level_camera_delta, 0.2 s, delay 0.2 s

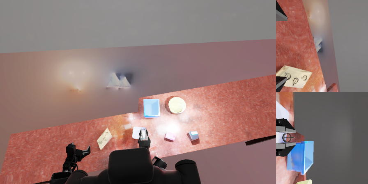R 35 1267 297, -6 2 100, 100 0 6, 22. L -379 1206 197, 13 59 80, 98 1 -18, 107. Camera 1344, 0 90 43, 100 0 0

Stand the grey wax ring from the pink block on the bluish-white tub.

R501500499500500500512
